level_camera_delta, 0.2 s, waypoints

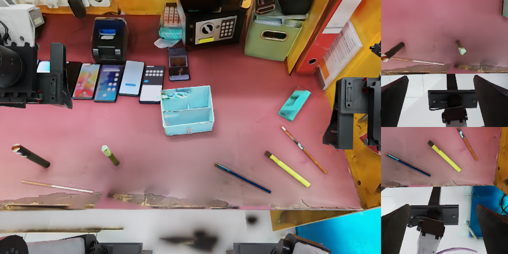R 278 355 167, 1 88 48, 100 0 -2, 87. L -276 366 246, 0 90 44, 100 0 -1, 87. Camera 667, 0 89 46, 100 0 0

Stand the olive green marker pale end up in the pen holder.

R495510505500500500490 L505510495500500500460
